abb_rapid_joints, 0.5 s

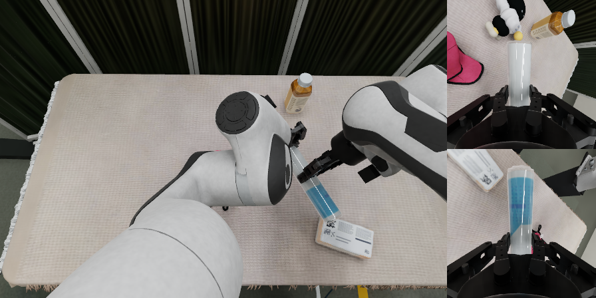R joints -20 -1 17 -132 28 115 90, 455 -186 193, -18 43 -88, -39 79 47, 39. L joints -32 11 -3 -123 -37 156 -75, 525 -136 197, 20 -45 -87, 39 -78 49, 39. Camera 258 39 812, 40 -2 -92, -3 -100 1
T_ROB_R: MoveAbsJ [-20.3,-1.1,17.3,-131.8,28.2,115.0,90.0], vmax, fine, tool0;
T_ROB_R: g_MoveTo 39.5;
T_ROB_L: MoveAbsJ [-31.5,11.2,-3.4,-123.4,-37.1,156.0,-74.7], vmax, fine, tool0;
T_ROB_L: g_MoveTo 39.4;

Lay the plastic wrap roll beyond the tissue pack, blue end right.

T_ROB_R: MoveAbsJ [-20.5,1.0,17.2,-128.2,24.6,111.1,89.3], vmax, fine, tool0;
T_ROB_R: g_MoveTo 0.4;
T_ROB_L: MoveAbsJ [-33.3,10.0,-2.6,-125.3,-34.5,159.3,-80.3], vmax, fine, tool0;
T_ROB_L: g_MoveTo 0.1;
